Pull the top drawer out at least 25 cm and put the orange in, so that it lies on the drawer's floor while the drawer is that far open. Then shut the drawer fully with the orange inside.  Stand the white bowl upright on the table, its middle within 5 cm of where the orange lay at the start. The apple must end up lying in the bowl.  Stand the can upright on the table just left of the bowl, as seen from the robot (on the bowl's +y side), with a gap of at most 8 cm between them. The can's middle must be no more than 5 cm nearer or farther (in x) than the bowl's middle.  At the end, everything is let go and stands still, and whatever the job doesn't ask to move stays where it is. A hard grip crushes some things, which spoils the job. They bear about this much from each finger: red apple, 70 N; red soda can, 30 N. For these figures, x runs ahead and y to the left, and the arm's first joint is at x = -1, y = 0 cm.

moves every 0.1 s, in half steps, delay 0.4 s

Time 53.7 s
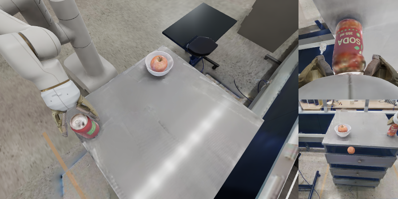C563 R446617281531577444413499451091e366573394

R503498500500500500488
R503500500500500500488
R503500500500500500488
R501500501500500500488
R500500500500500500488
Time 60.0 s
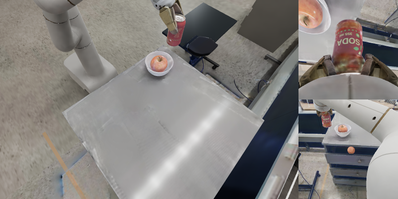C563 R533598380557576469453500412066e401568407

R499528496
R496524496
R499526499
R499526499
R499520499
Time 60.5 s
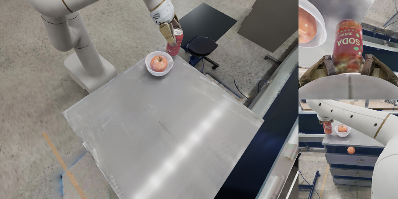C563 R533610379557577471455500411066e399568406

R499516499
R499514499500498500500
R499514499
R499516499
R499516499
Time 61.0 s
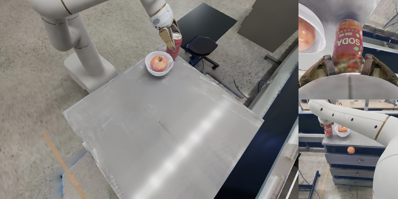C563 R533615380557577471455500411066e399569405

R499510499
R500506497
hold
hold
hold
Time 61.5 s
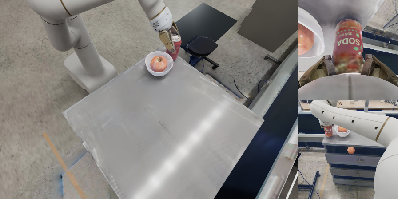C563 R533617380558577472456500410066e398569405

R499502499500500500525
R499502499500500500525
R488486505500500500516
R478472512
R467452517
R460440518
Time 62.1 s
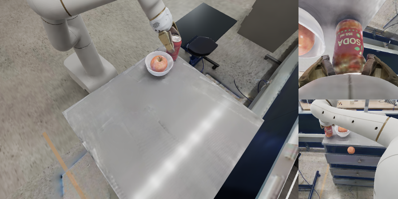C563 R533618379558577472456500410088e397569405

R465430516
R473426512
R480424513
R483424514
R491452508
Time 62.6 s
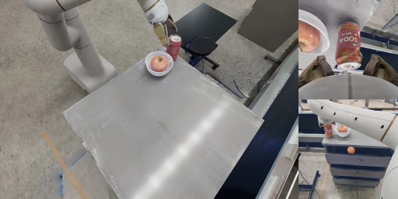C563 R526608382557577471456499410090e393566407

R500480506
R500496503
hold
hold
hold
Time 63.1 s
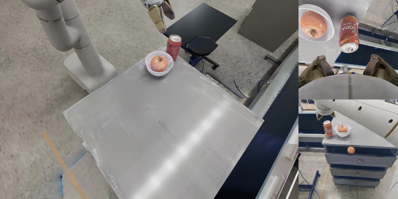C563 R523595384558577471456500410090e390565408

hold
hold
hold
hold
hold
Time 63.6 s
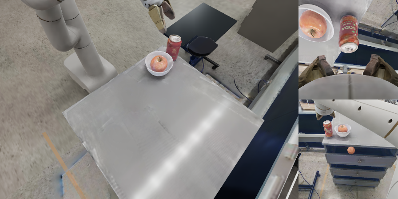C563 R523595385558577472456500410090e390565408

hold
hold
hold
hold
hold
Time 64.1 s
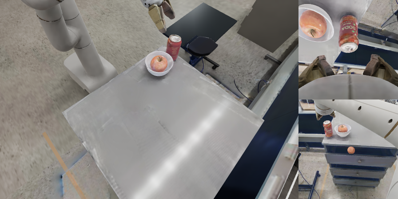C563 R523595385558577472456500410090e390564408

done
